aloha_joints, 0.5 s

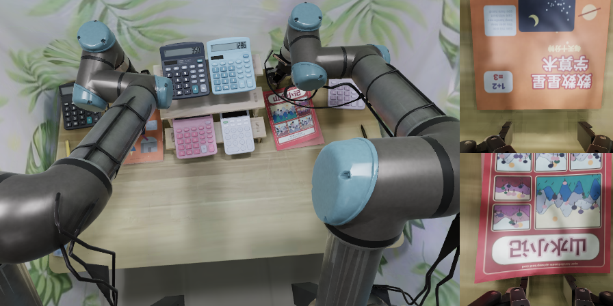R joints 88 -50 82 -124 -90 -7, 715 -198 12, 3 0 -100, -9 100 0, 44. L joints 77 -52 86 -132 -88 -14, 731 288 21, 13 1 -99, -2 100 0, 79. Camera 192 27 922, 31 -3 -95, -9 -100 0
[1.352, -0.907, 1.509, -2.300, -1.541, -0.237, 0.90, 1.533, -0.868, 1.439, -2.165, -1.570, -0.126, 0.51]

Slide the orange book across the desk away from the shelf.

[1.349, -0.904, 1.510, -2.304, -1.540, -0.240, 0.90, 1.530, -0.905, 1.503, -2.195, -1.570, -0.134, 0.50]
